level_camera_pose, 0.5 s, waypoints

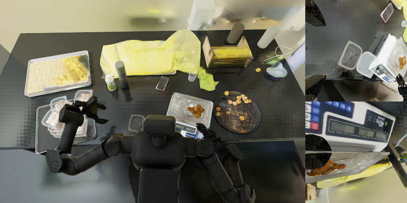R 362 1214 428, -43 42 80, 15 -84 52, 3. L -318 1115 464, 67 74 8, 29 -16 -94, 105. Camera 1327, 1 89 46, 100 -1 0
R590803357457542580515416552003 L421779366567574508529484406105

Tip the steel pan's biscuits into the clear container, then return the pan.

R590796357457541581515415551000 L421779366567574508529485406105
